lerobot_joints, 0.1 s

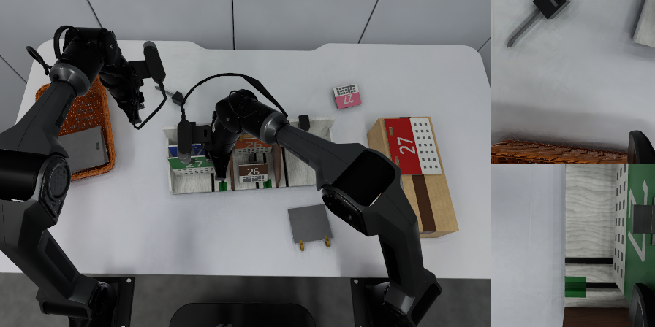R joints 45 128 -101 11 57 -56, 313 78 115, -2 29 -96, 100 8 0, 5. L joints -8 110 -92 -4 64 65, 416 243 193, 16 -4 -99, -93 -35 -13, 18. Camera -5 3 877, 37 -1 -93, 0 -100 1
{"right_j1.pos": 44.5, "right_j2.pos": 127.7, "right_j3.pos": -100.9, "right_j4.pos": 11.2, "right_j5.pos": 56.8, "right_j6.pos": -55.7, "right_grip.pos": 5, "left_j1.pos": -8.3, "left_j2.pos": 110.4, "left_j3.pos": -91.6, "left_j4.pos": -3.9, "left_j5.pos": 64.0, "left_j6.pos": 65.3, "left_grip.pos": 18}

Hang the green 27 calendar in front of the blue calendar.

{"right_j1.pos": 44.5, "right_j2.pos": 127.8, "right_j3.pos": -101.0, "right_j4.pos": 11.2, "right_j5.pos": 56.9, "right_j6.pos": -55.7, "right_grip.pos": 19, "left_j1.pos": -8.3, "left_j2.pos": 110.4, "left_j3.pos": -91.6, "left_j4.pos": -3.9, "left_j5.pos": 64.0, "left_j6.pos": 65.3, "left_grip.pos": 19}
